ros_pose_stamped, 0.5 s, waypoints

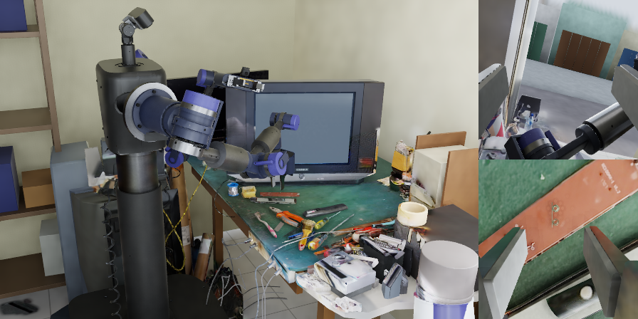R 538 90 51, 16 16 -97, 54 -84 -5, 36. L 337 -94 525, 0 -99 14, -96 4 26, 64. Camera -344 -1654 876, 35 87 -34, 93 -38 0
right_pose: {position: {x: 0.5376, y: 0.0898, z: 0.0511}, orientation: {x: -0.953, y: -0.279, z: -0.099, w: 0.057}}
right_gripper: {position: 0.0360}
left_pose: {position: {x: 0.3372, y: -0.0938, z: 0.5248}, orientation: {x: 0.520, y: -0.398, z: 0.457, w: 0.601}}
left_gripper: {position: 0.0640}

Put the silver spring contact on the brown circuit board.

finished: true
